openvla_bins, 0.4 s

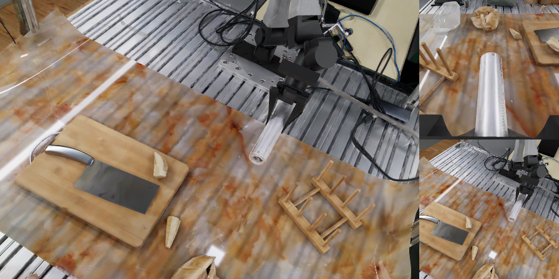R 172 -35 950, -45 89 -6, -88 -43 20, 39. Camera 800, 13 -59 -80

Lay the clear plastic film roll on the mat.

93 115 121 127 132 132 95
